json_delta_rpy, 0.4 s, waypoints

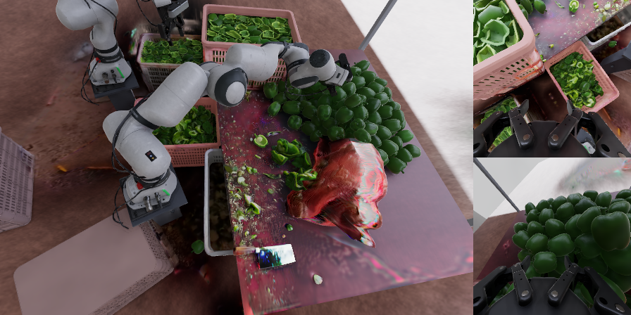R 945 -319 564, 70 10 -70, -17 -93 -31, 80. L 322 190 621, 14 -21 -97, -82 -57 0, 89. Camera 68 -814 1302, 29 38 -88, 88 -46 9

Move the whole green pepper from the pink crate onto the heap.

{"right": {"position": {"x": -119.1, "y": 26.8, "z": 63.5}, "rotation": {"roll": -2.6, "pitch": 4.5, "yaw": 10.1}, "grip": 1.00}, "left": {"position": {"x": 0.0, "y": 0.0, "z": 0.1}}}
